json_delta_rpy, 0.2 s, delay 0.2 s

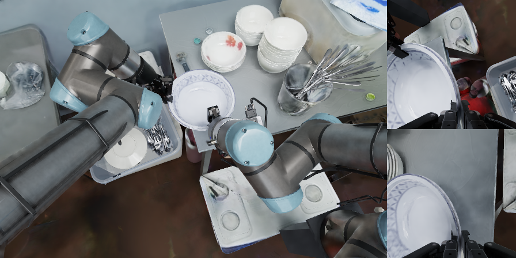R 402 -149 89, 49 -1 -87, -87 3 -49, 11. L 532 -53 101, -15 -43 -89, 29 84 -46, 10. Camera 148 -4 756, 37 -13 -92, -32 -95 0

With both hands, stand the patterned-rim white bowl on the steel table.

{"right": {"position": {"x": -1.6, "y": -11.0, "z": -1.3}, "rotation": {"roll": -0.2, "pitch": 0.1, "yaw": -0.6}, "grip": 0.00}, "left": {"position": {"x": -0.9, "y": -11.2, "z": -2.2}, "rotation": {"roll": -0.2, "pitch": 0.3, "yaw": -0.2}, "grip": 0.00}}
